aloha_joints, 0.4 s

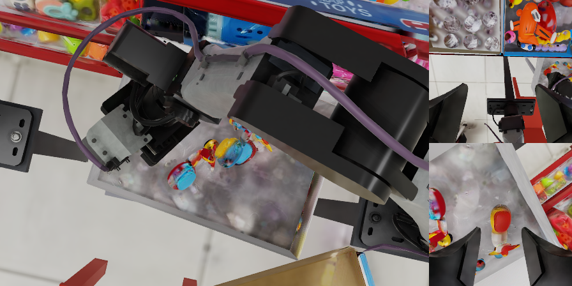R joints 73 135 64 -3 -26 -69, 75 85 99, -34 37 -86, 59 80 11, 53. L joints 12 86 109 -87 5 9, 276 360 538, 45 1 -89, 3 -100 1, 87. Camera -5 5 948, 7 -2 -100, 22 -98 4
[0.205, 1.507, 1.907, -1.516, 0.084, 0.161, 1.00, 1.272, 2.348, 1.116, -0.047, -0.447, -1.198, 0.61]

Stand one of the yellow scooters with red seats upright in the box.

[0.205, 1.507, 1.907, -1.516, 0.084, 0.161, 1.00, 1.260, 2.429, 1.139, 0.022, -0.451, -1.221, 0.69]
